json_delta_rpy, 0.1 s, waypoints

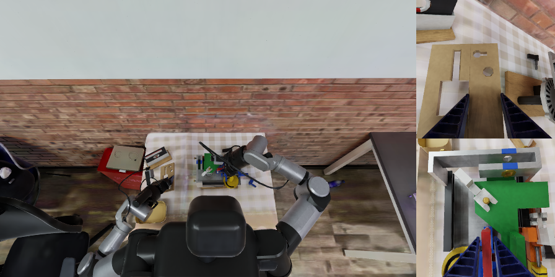R 375 -70 243, 0 53 -85, 100 0 0, 21. L 359 207 142, 71 -34 -61, 7 -83 55, 43. Camera 25 -4 1296, 45 0 -89, -1 -100 0

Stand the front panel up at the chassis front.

{"right": {"position": {"x": 0.0, "y": 0.4, "z": 0.2}, "rotation": {"roll": 0.2, "pitch": 0.0, "yaw": 0.0}, "grip": 0.20}, "left": {"position": {"x": 6.8, "y": -12.1, "z": 21.0}, "rotation": {"roll": -9.0, "pitch": -1.1, "yaw": -0.4}, "grip": 0.30}}
